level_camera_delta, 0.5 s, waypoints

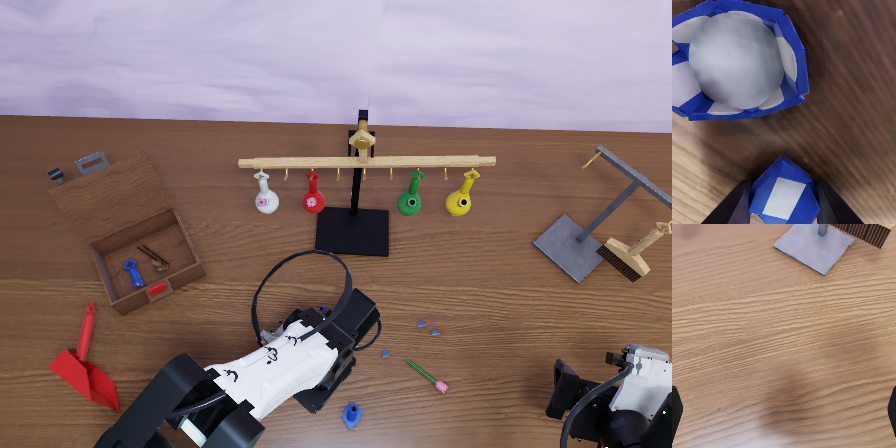R 360 665 131, 16 63 76, 98 0 -21, 96. L -11 835 151, -1 100 -2, 65 2 76, 34. Camera 849, 2 88 47, 100 -2 0

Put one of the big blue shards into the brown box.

R500500500500500500500 L501458501501500499466
